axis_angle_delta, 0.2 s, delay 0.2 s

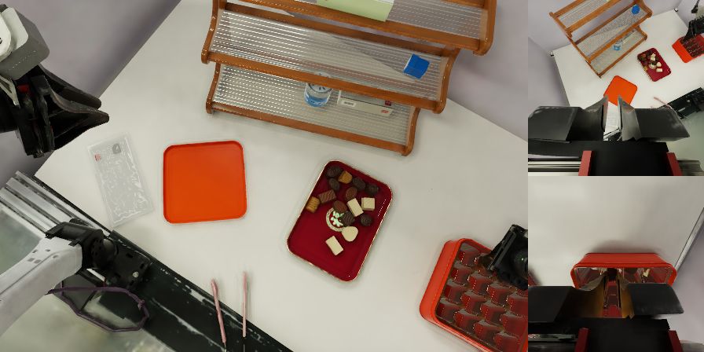R 416 -389 53, 36 2 -93, 5 -100 0, 17. L 207 283 372, 80 -36 -48, -40 -92 1, 20. Camera 150 -1 762, 24 14 -96, 53 -85 1

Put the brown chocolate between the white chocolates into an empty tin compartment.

right position: 0.0 0.0 0.7; rotation: -0.26 0.97 0.00 0.3; gripper: 3.2
left position: 0.0 0.0 0.0; rotation: -0.51 0.51 -0.69 0.1; gripper: 2.0
